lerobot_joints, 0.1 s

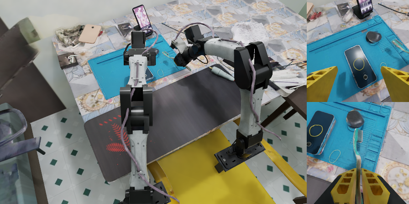R joints -1 120 88 -26 -11 -19, 519 -208 69, 53 18 -83, 35 -93 2, 8. L joints -24 138 123 -34 0 0, 575 -20 110, 61 -26 -74, -40 -92 -1, 93. Camera -71 226 826, 47 -24 -85, -43 -90 1
{"right_j1.pos": -1.2, "right_j2.pos": 119.5, "right_j3.pos": 88.0, "right_j4.pos": -26.0, "right_j5.pos": -10.7, "right_j6.pos": -19.1, "right_grip.pos": 9, "left_j1.pos": -23.7, "left_j2.pos": 137.6, "left_j3.pos": 122.9, "left_j4.pos": -33.7, "left_j5.pos": 0.3, "left_j6.pos": -0.2, "left_grip.pos": 99}

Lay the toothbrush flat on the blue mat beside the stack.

{"right_j1.pos": 1.2, "right_j2.pos": 123.9, "right_j3.pos": 94.2, "right_j4.pos": -25.8, "right_j5.pos": -3.1, "right_j6.pos": -7.2, "right_grip.pos": 0, "left_j1.pos": -22.9, "left_j2.pos": 126.0, "left_j3.pos": 111.9, "left_j4.pos": -31.5, "left_j5.pos": 0.2, "left_j6.pos": -0.4, "left_grip.pos": 100}
